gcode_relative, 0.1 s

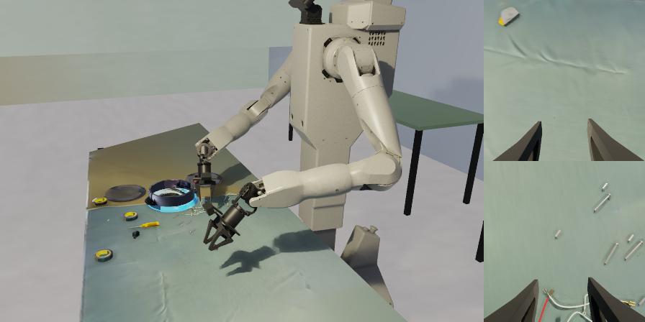R 530 -32 96, 6 46 -88, 100 -10 2, 44. L 599 459 165, 71 13 -69, 17 -99 -1, 41. Base. Camera 795 1673 898, -23 -91 -34, -97 24 0

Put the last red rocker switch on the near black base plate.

T1 G91 G1 X1.6 Y23.2 Z-0.2 A-0.3 B0.4 C1.7 S49.5
T2 G91 G1 X0.0 Y0.0 Z0.0 A0.0 B0.0 C0.0 S41.7
